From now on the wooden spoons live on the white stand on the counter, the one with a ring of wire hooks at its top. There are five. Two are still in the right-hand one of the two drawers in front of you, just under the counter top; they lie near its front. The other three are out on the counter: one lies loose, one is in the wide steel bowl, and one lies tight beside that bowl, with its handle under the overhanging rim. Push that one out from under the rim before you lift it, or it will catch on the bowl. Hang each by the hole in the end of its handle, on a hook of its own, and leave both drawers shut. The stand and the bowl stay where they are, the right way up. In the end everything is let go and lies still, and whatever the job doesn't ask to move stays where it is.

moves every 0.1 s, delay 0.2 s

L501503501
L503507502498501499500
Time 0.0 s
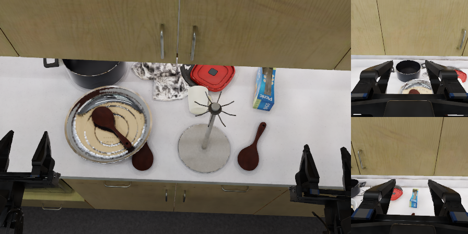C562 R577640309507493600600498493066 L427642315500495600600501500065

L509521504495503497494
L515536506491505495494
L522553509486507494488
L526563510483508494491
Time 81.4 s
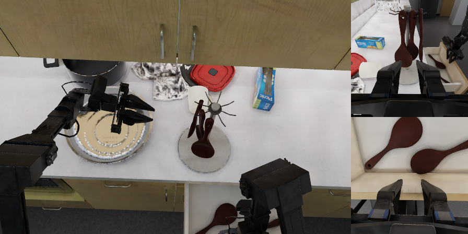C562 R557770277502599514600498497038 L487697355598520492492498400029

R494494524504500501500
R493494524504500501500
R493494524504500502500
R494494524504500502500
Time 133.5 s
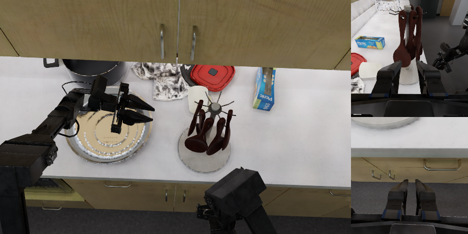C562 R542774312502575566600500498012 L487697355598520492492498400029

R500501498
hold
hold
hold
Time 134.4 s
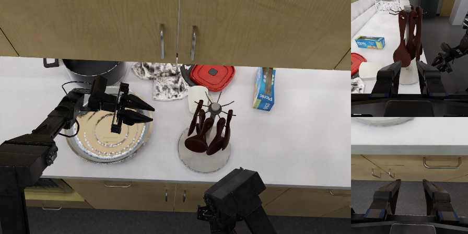C562 R542774311502576565600500498046 L487697355598520492492498400029

hold
hold
hold
hold
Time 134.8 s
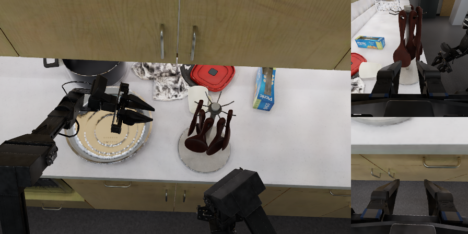C562 R542774311502576565600500497049 L487697355598520492492498400029

hold
hold
hold
hold
hold
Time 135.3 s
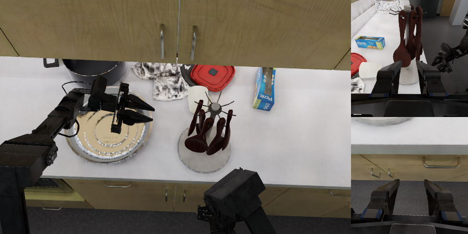C562 R542774311502576565600499497049 L487697355598520492492498400029

hold
hold
hold
hold
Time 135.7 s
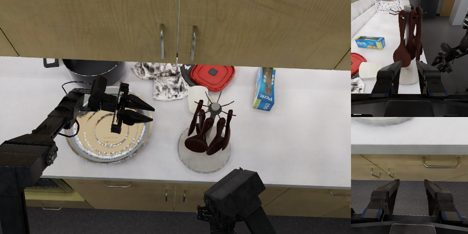C562 R542774311502576565600499497049 L487697355598520492492498400029

hold
hold
hold
hold
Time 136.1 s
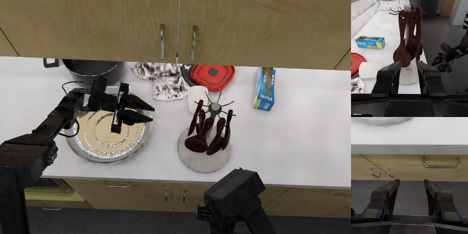C562 R542774311502576565600499497049 L487697355598520492492498400029

hold
hold
hold
hold
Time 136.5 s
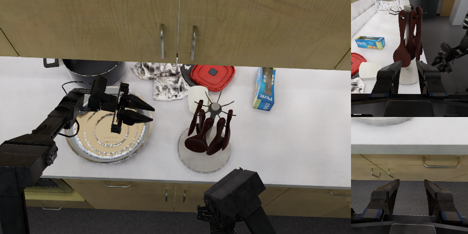C562 R542774311502576565600499497049 L487697355598520492492498400029

done
